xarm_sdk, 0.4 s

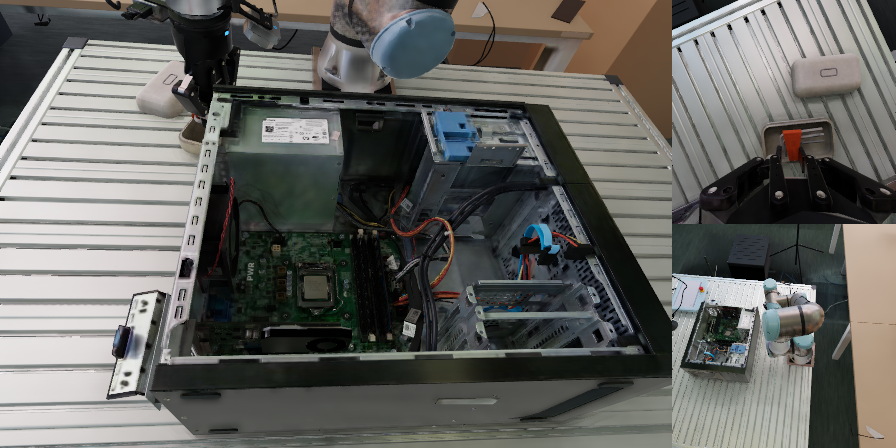R 209 -242 57, 0 0 -100, -91 42 0, 30. Camera 735 -123 484, -59 11 -80, 5 99 10
arm.set_servo_cartesian([208.5, -242.0, 56.8, 179.9, -0.2, -115.1])
arm.set_gripper_position(291)

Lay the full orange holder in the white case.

arm.set_servo_cartesian([208.1, -240.9, 45.0, 179.9, -0.1, -115.1])
arm.set_gripper_position(111)
